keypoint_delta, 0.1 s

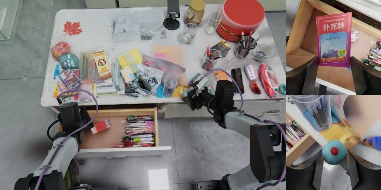R 200 848 353, -64 48 60, 69 1 73, 43. L -274 873 229, -26 80 54, 90 0 44, 59. Camera 1362, 0 92 39, 100 0 0

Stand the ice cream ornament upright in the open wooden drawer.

R516473474523500523462499461 L511496501413488479499489495
